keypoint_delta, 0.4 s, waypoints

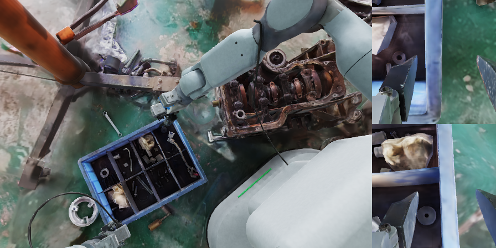R -117 989 177, -50 83 -26, -46 0 89, 50. L -237 989 -238, 19 98 9, 46 -1 -89, 49. Camera 1120, 0 99 16, 100 0 0

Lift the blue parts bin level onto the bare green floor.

R499446498497498503501498495 L498447505501501499497499507
